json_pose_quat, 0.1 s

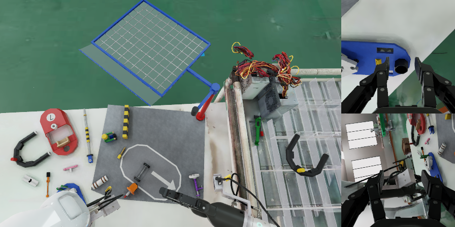R 436 18 235, 32 93 -20, -17 -15 -97, 60. L 319 281 75, -19 18 -97, -81 -58 5, 41. Camera 447 23 918, 34 -3 -94, 3 -100 4
{"right": {"position": [0.436, 0.018, 0.235], "rotation": [0.629, -0.756, 0.169, -0.068], "gripper": 0.060}, "left": {"position": [0.319, 0.281, 0.075], "rotation": [0.039, -0.879, 0.458, 0.126], "gripper": 0.041}}

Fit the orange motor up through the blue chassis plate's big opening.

{"left": {"position": [0.343, 0.257, 0.076], "rotation": [0.031, -0.896, 0.435, 0.081], "gripper": 0.050}}
